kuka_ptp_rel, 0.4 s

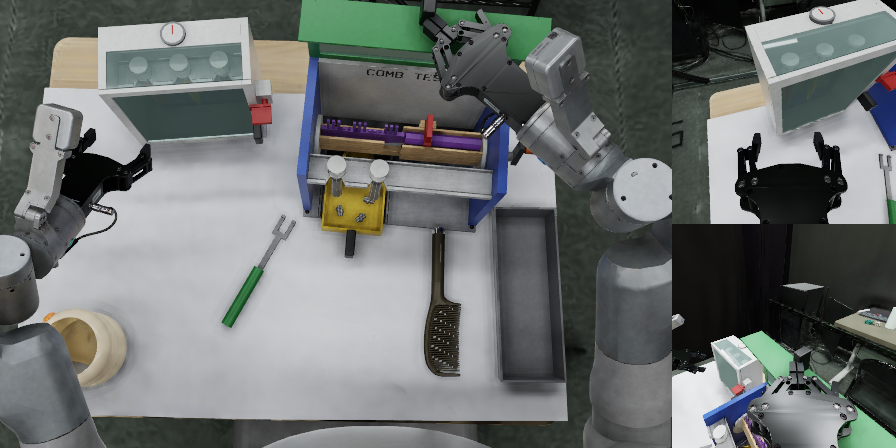R joints 18 14 -7 -114 11 37 36, 521 -58 396, 70 71 -2, 71 -70 11, 1. L joints 4 17 -22 -115 11 55 -49, 468 331 172, 78 -21 -58, -27 -96 -1, 69. Camera 176 40 1036, 22 0 -98, 1 -100 0

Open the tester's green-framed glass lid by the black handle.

R: PTP_REL {A1 5.67, A2 -0.27, A3 -0.04, A4 5.06, A5 1.30, A6 4.10, A7 1.41}
R: GRIP(2.7)
